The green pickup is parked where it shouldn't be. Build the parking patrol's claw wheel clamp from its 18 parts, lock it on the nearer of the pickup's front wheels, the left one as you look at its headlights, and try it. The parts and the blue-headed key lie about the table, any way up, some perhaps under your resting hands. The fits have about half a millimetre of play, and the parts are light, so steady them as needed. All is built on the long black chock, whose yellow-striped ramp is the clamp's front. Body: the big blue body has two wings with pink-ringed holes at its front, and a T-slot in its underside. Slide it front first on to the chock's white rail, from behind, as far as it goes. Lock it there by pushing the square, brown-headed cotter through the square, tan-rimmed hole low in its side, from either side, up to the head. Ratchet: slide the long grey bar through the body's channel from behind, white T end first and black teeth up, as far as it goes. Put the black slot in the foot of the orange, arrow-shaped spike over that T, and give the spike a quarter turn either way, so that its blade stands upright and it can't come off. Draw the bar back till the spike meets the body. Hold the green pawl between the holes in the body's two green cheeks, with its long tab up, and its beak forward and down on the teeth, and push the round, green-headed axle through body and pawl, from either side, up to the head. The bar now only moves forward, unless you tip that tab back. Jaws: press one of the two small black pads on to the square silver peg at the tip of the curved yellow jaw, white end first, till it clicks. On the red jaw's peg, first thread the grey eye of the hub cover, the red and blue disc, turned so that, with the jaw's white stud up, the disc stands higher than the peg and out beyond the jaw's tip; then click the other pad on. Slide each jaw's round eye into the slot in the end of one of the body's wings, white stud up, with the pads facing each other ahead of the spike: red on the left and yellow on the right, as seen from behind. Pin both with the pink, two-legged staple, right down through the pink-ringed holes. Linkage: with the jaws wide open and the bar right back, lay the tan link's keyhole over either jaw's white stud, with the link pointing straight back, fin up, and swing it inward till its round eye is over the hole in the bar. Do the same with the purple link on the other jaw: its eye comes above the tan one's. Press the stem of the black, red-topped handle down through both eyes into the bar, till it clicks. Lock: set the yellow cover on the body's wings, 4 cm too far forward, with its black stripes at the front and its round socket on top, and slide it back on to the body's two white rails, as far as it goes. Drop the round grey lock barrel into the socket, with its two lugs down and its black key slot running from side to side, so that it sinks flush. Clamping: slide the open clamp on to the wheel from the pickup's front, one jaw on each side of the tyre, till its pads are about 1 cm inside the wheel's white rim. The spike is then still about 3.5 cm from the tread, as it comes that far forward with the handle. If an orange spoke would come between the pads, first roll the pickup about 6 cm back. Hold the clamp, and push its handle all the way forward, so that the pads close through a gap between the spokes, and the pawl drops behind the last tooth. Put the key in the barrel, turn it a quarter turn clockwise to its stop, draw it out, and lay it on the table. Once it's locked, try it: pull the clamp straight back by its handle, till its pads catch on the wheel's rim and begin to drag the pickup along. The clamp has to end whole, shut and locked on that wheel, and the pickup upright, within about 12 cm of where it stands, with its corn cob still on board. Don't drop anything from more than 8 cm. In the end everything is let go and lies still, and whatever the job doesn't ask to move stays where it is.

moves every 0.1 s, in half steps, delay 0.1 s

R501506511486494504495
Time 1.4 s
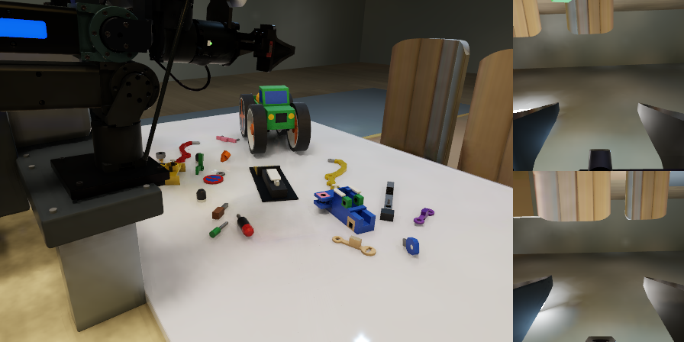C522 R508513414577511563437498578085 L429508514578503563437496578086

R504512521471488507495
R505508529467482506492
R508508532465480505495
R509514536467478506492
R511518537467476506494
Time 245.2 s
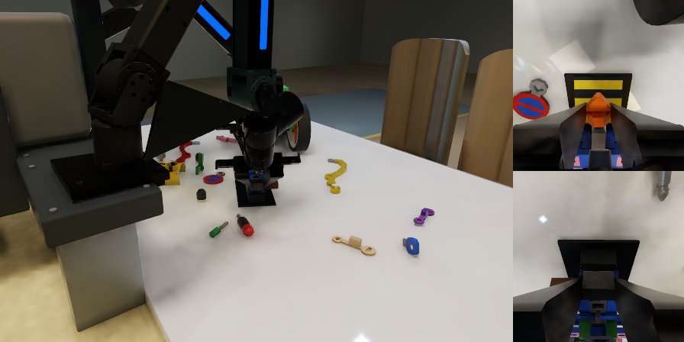C522 R500588443495586550401501489026 L495588489503598478599500512025

L502500491
L502500491
L502500491
L501500493
L501500493
L501500493
L501500493
L501500493
L501500493
L501500493
L501500493
L501500493
L499500494
L502500491
L502500488
L501500486
L501500483
L499500494
L499500494
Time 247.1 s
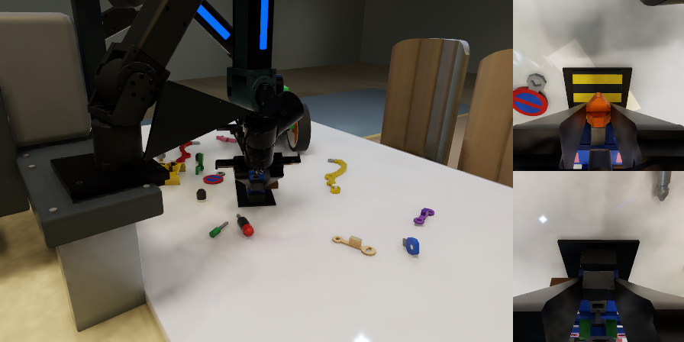C522 R500588443495586550401501489026 L496587487503597478599499512025

L499500494
L499500494
L501500496
L499500494
L499500494
L501500496
L501500496
L499500494
L499500494
L499500494
L501500496
L501500496499502489490
L501500496499502476490
L503500497501502467490
L504498495499502466490
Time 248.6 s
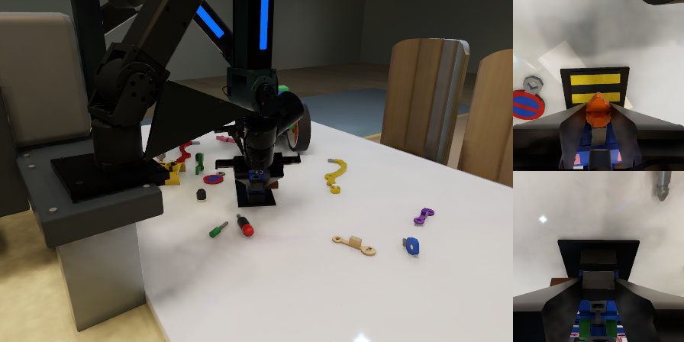C522 R500588443495586550401501489026 L496587487513597480599489512025

L504498495499502466490
L504498495499502466490
L504498495499502466490
L503498497499502466490
L503498497499504466490
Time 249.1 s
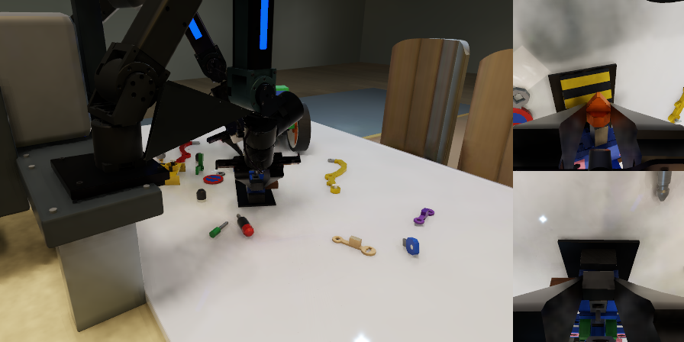C522 R500588443495586550401501489026 L496587487540590483592462511025

L503496497499504466490
L503496497499502466490
L503496497500502464490
L503496497500502464490
L503496497500502464490
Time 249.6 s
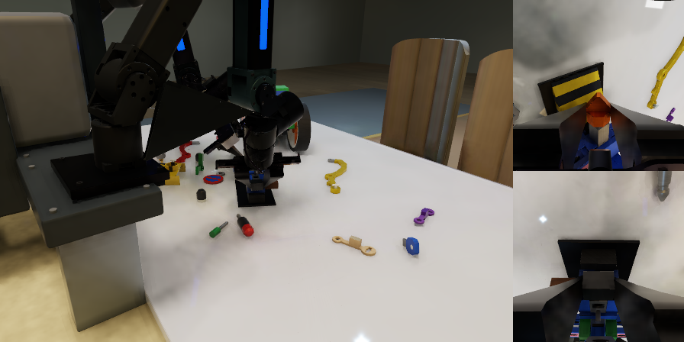C522 R500588443495586550401501488026 L496587487563576485578438508025

L501496496499502479490
L501496496496502492490
L498500496
L498500496
L498500496
L498498496
L498498496
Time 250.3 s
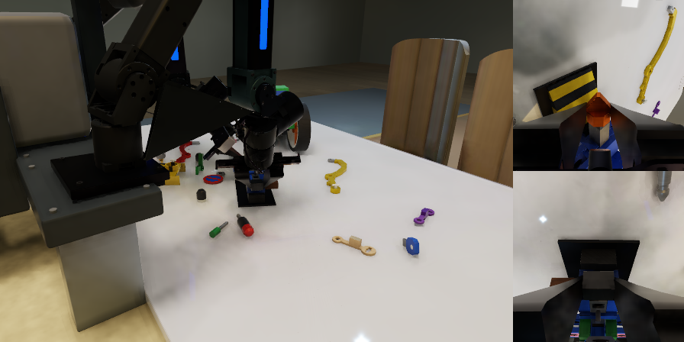C522 R500588443495586550401501488026 L497587487571569486570429508025

L498498496
L498500496
L498500496
L500500497
L501498496
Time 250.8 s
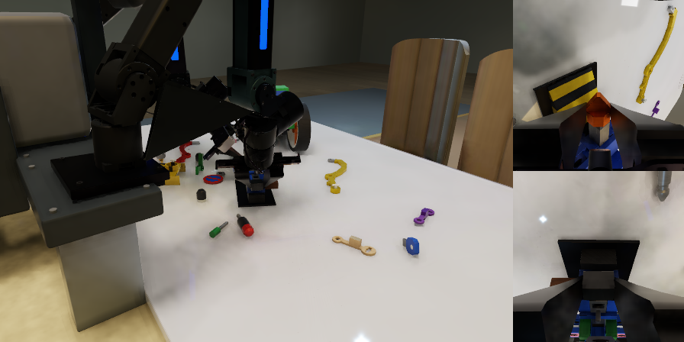C522 R500588443495586550401501488026 L496587487571569485570429508025

L498500496
L498500496498502499514
L501500496498502499512
L500500503502500501508
L503500531509490502500
L504500537510488500500
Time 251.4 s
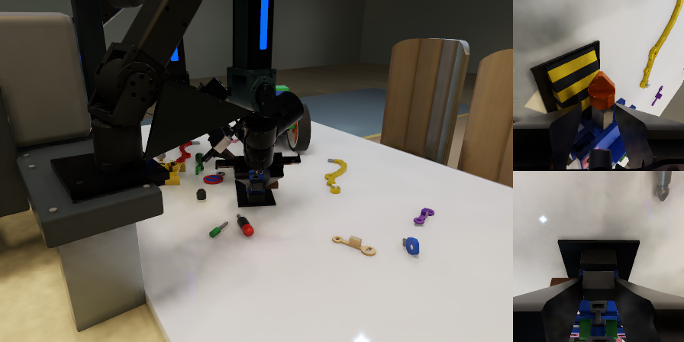C522 R500588443495586550401501489026 L496587481570568476571430507035

L505498538511488499500
L505498538510488513500
L504500539509488528500
L500502538508488538500
L493508538509488543500
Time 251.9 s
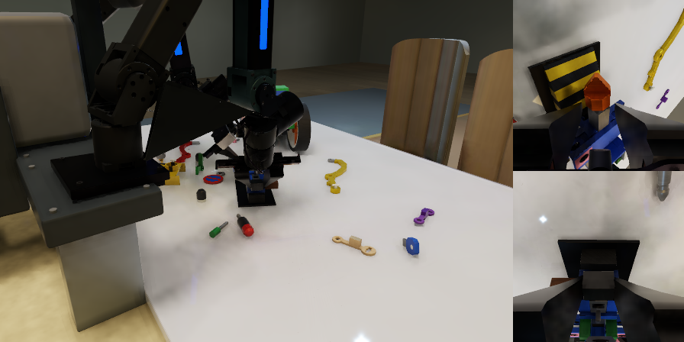C522 R500588443495586550401501489026 L497586482563574475577437509035

L491510536509490546500
L490508535510492544500
L487510536510492544500
L482514535511492547500
L482512535511494547500
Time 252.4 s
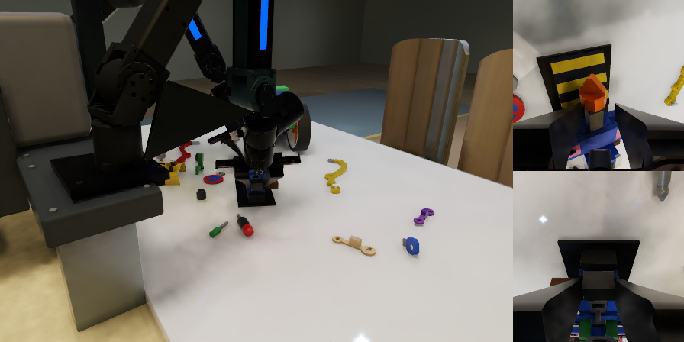C522 R500588443495586550401501489026 L498586482537589473593464511035

L484510533511496547500
L481510533509496546500
L481510533510496544500
L482508535512498530500
L482506535515498517500
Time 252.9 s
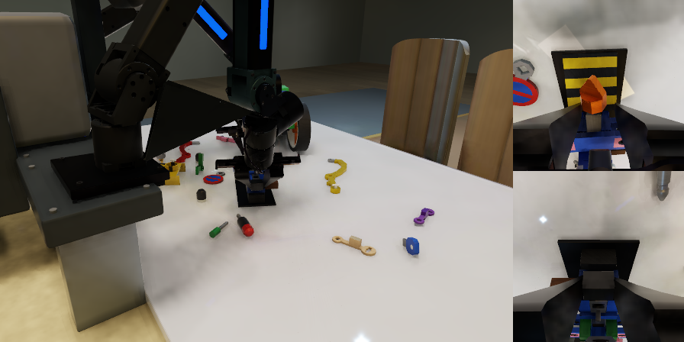C522 R500588443495586550401501489026 L497587482508595470599495511035

L488504534515498507500
L492504535515498504500
L494504536515498504500
L494504536516498503500
L495504535516498503500
L497504536516498503500
L500502536516498503500
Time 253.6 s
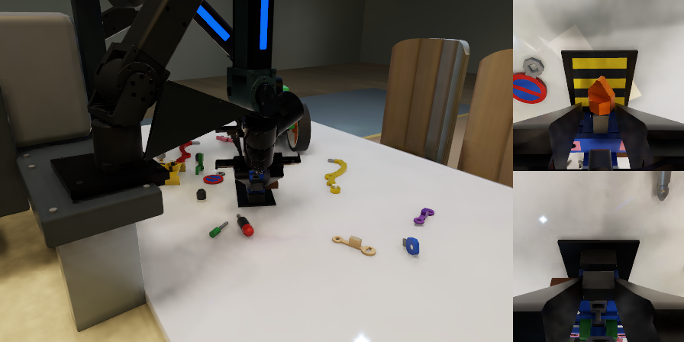C522 R500588443495586550401501489026 L495587482504595470599499511035

L498502537516498503500
L495504537516498503500
L494504536515498504500
L494504536515498504500
L495504535516498503477
L495506535516498503477
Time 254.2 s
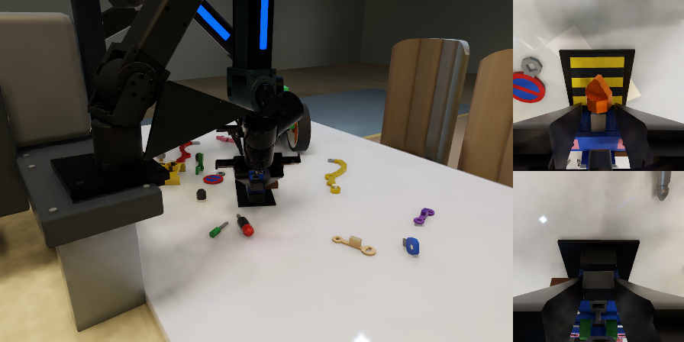C522 R500588443495586550401501489026 L496587482504595470599499511031

L494506536516498503487
L495504537515500504488
L495504537515498504488
L494504536515498504488
L495504535514498501490
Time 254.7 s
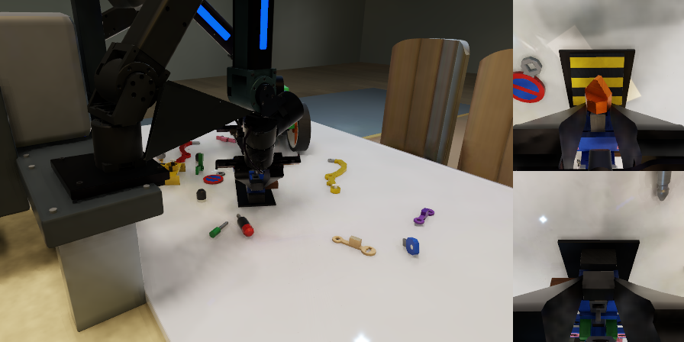C522 R500588443495586550401501489026 L496587482504595470599499511025

L495504535514498501490
L495504535514498501490
L495504535516498503490
L495504535515500504490
L497502536515498504490
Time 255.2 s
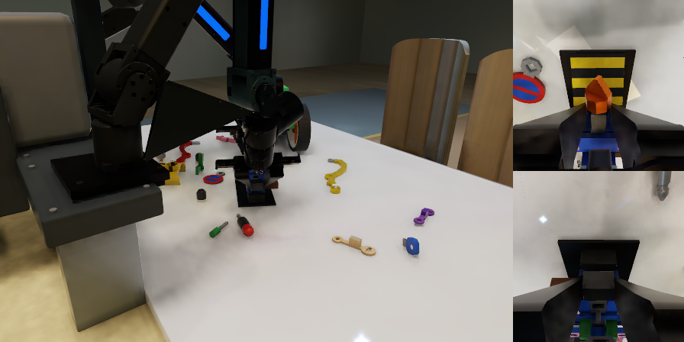C522 R500588443495586550401501489026 L496587482504595470599499511025

L494504536515498504490
L494504536514498501490
L494504536514498501490
L495504535514498501490
L495504535515498504490
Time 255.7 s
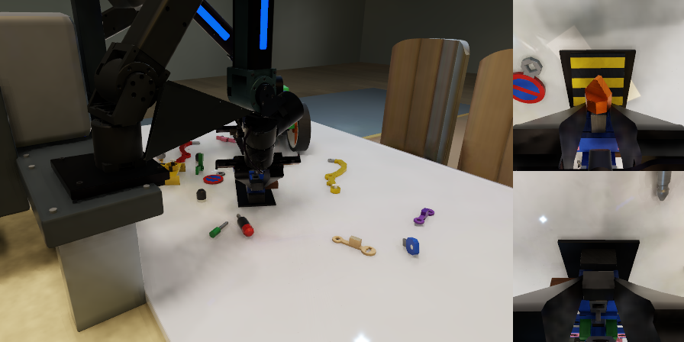C522 R500588443495586550401501489026 L496587482505595470599499511025

L495502535515498504490
L495502535515498504490
L495504535515500504490
L495504535516498490490
L495504535518498478490
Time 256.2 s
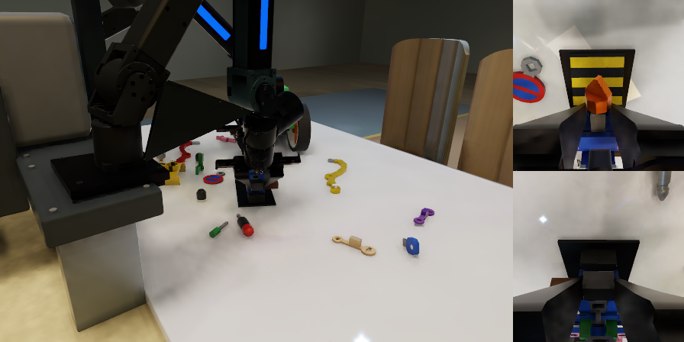C522 R500588443495586550401501489026 L496587482506595470599498511025

L500502536517498470490
L501502534517498470490
L501502534515496469490
L501502534515496469490
L502500532515494469490
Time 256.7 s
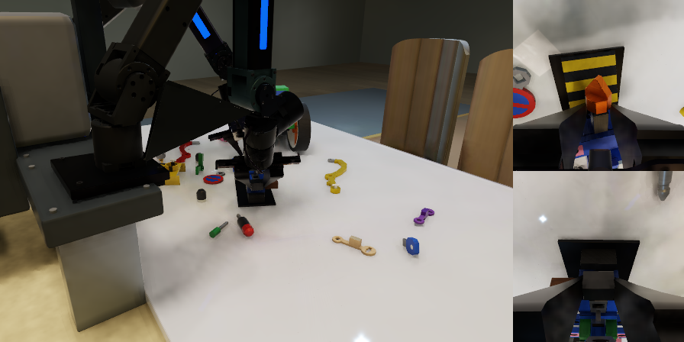C522 R500588443495586550401501488026 L496587482530592473595472510025

L502500532517494470490
L502500532515494469490
L502500532515492469490
L502500532514492467490
L502500532514492467490
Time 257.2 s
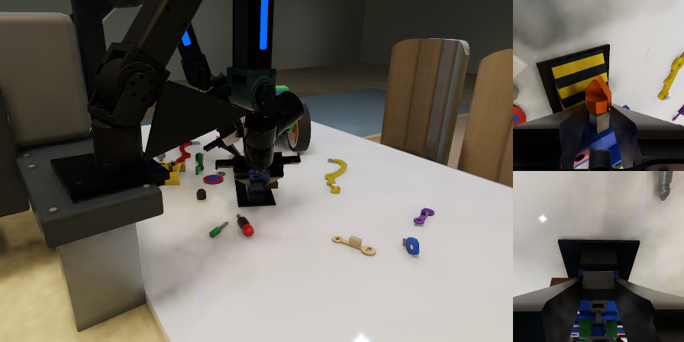C522 R500588443495586550401501488026 L496587482554581476584447509025

L503500531514490467490
L503500531512490466490
L503500531511490480490
L503500531509490492490
L500502531508490499490
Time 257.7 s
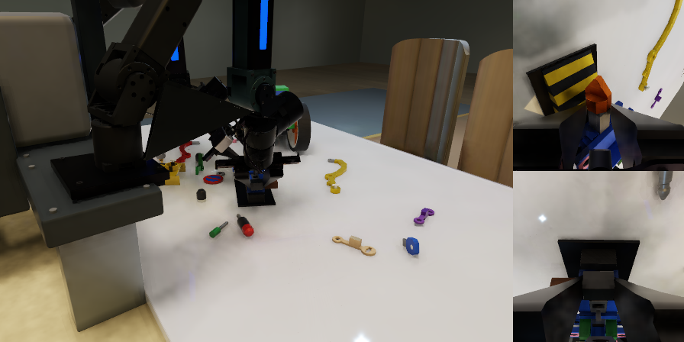C522 R500588443495586550401501488026 L496586482570568478570429507025

L500502531507490501490
L500502531507490501490
L500502531509490502490
L500502531509490502490
L500502531509490502490
L500502531509490502490
L500502531509490502490
L500502531509490502490
L499502530507490501490
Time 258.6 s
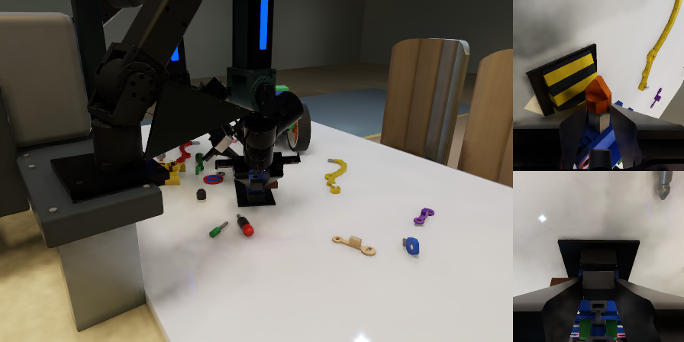C522 R500588443495586550401501488026 L496586482570567478570429507025

L500502528507490501490
L500502526507490501490
L500502526507490501490
L500502526507490501490
L500502526507490501490
L500502526507490501490
L501502524507492501490
L501502524507492501490
L502502523507492501490
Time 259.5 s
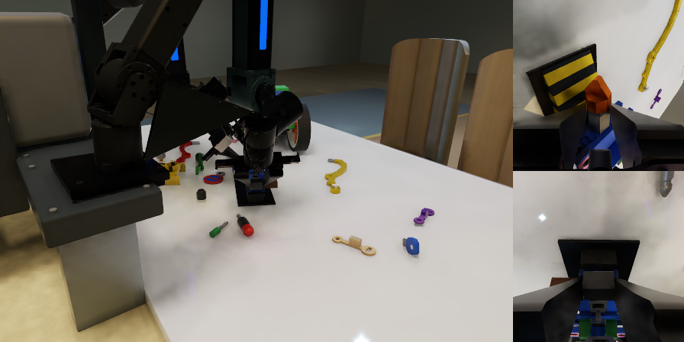C522 R500588444495586551401501487026 L496586483571568478570429507025

L501502521507492501490
L501502521507492501490
L502502523507492501490
L502502523507492501490
L501502521507492501490
L501502521507492501490
L502502523507492501490
L502502523507492501490
L501502521507492501514
L501502521507492501511
L501502514503496500506
L506496479495508496500
L507494472494510498500
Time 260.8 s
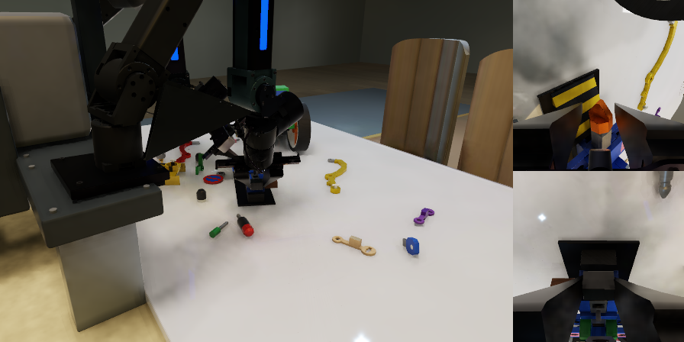C522 R500588444494586551401501488026 L495587490571570489571430509035

L507494472494510498500
L506496474494510498500
L507494472494510495500
L507494472494510495500
L506494474494510495500
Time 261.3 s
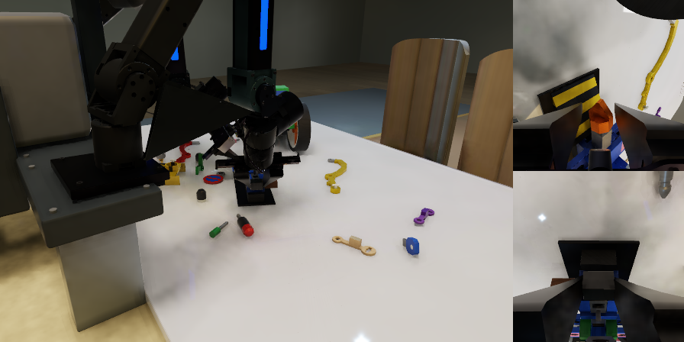C522 R500588444494586551401501488026 L496587490571570489571430509035

L504496473494510498500
L505496471494510498500
L504496473494510498500
L506494474494510498500
L506494474494510498500
L507494472494510495500
L509494473494510495500
L509492473494510495500
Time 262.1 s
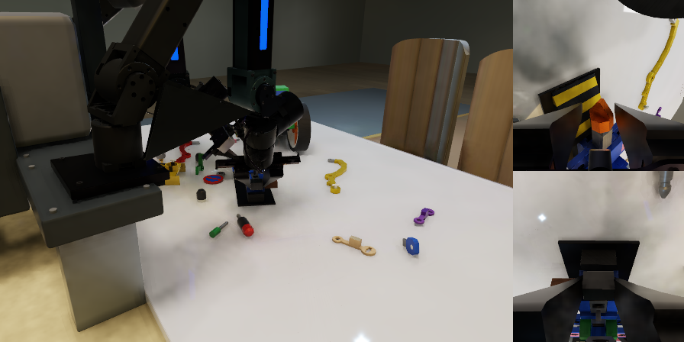C522 R500588444495586551401501488026 L495587490571570488571430509035

L507494472494510498500
L507496472494510498500
L487480484497506497500
L469464493
L464454500498504496500
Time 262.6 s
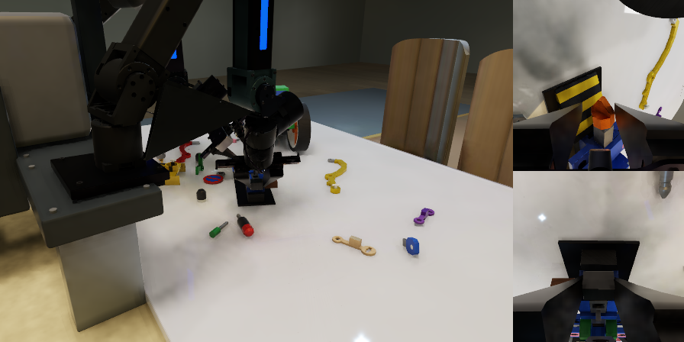C522 R500588444495586551401501488026 L493586490570571489571430509035

L466456501500504497500
L483472489497506497500
L499486482495508496500
L504496475494510498500
L507494475494510498500
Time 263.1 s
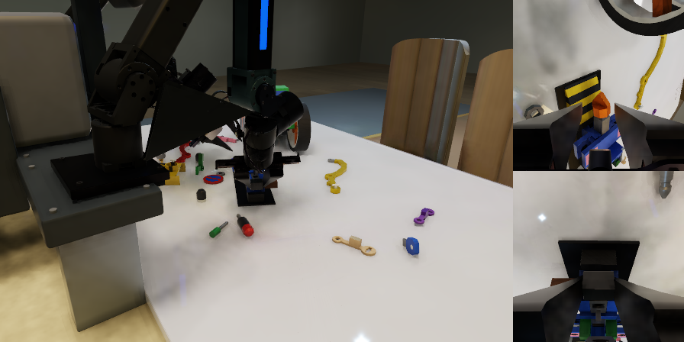C522 R500588444495586551401501487026 L487580494570571493571430510035

L507494475495510496500
L507494475495510496500
L509494476495510496500
L509494476495510496500
L509494476495510496500
L507494475495510496500
L507494475495510496500
L506494479495508496500
L505494481495508496500
